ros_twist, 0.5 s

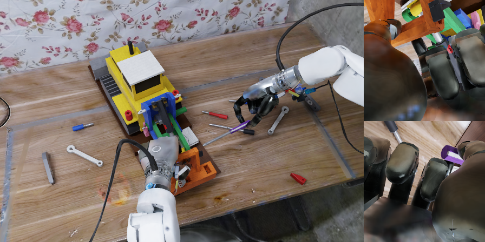R 490 -232 139, -41 65 -65, -90 -17 39, 13, tips 54 -143 239, 54 -166 239, 48 -134 149, 70 -130 139, 78 -143 115. L 426 -19 170, 26 -42 -87, 96 24 18, 18, tips -23 143 236, -24 169 236, -7 147 143, 14 148 139, 24 161 123. Camera 64 92 893, 54 -16 -83, -29 -96 0

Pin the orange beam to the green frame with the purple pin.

right_twist: {linear: {x: 0.000, y: -0.001, z: 0.000}, angular: {x: 0.00, y: 0.00, z: 0.00}}
right_gripper: {position: 0.000}
right_thumb: {thumb_x: 0.000, thumb_y: 0.000, thumb_z: 0.000}
right_index: {index_x: 0.000, index_y: 0.000, index_z: 0.000}
right_middle: {middle_x: 0.000, middle_y: 0.000, middle_z: 0.000}
right_ring: {ring_x: 0.000, ring_y: 0.000, ring_z: 0.000}
right_little: {little_x: 0.000, little_y: 0.000, little_z: 0.000}
left_twist: {linear: {x: 0.018, y: -0.021, z: 0.008}, angular: {x: -0.10, y: -0.02, z: 0.12}}
left_gripper: {position: 0.000}
left_thumb: {thumb_x: 0.000, thumb_y: 0.000, thumb_z: 0.000}
left_index: {index_x: 0.000, index_y: 0.000, index_z: 0.000}
left_middle: {middle_x: 0.000, middle_y: 0.000, middle_z: 0.000}
left_ring: {ring_x: 0.000, ring_y: 0.000, ring_z: 0.000}
left_little: {little_x: 0.000, little_y: 0.000, little_z: 0.000}
